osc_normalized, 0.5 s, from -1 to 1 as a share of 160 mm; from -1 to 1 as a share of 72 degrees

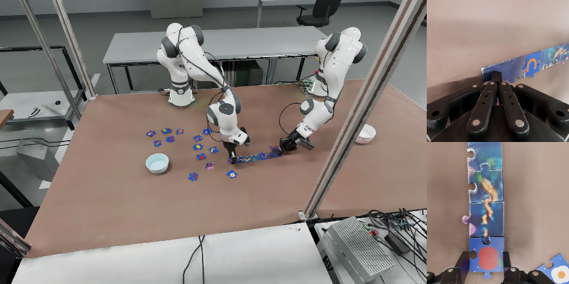R 609 -270 17, -1 14 -99, 100 7 0, 44. L 588 7 16, 1 -57 -82, 1 -82 57, 0. Camera 1492 -486 987, -73 9 -68, 12 99 0

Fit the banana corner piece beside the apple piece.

[-0.091, -0.083, 0.079, -0.016, -0.001, 0.025, -0.34, 0.000, 0.000, 0.000, 0.000, 0.000, 0.000, 1.00]
